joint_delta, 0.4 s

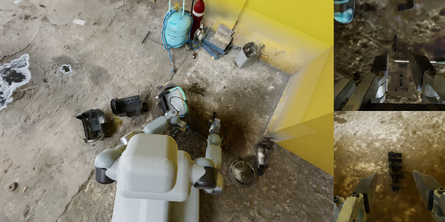R joints -74 70 35 70 24 -7 1, 466 -452 51, 78 -19 -60, -24 -97 0, 50. L joints 37 -91 26 -62 52 20 73, 338 -138 48, -10 -20 -97, -90 43 0, 25. Camera 12 -43 1502, 32 1 -95, 6 -100 1

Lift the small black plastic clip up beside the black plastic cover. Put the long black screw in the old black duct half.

R502500499497499501500499 L490501515506481507493499
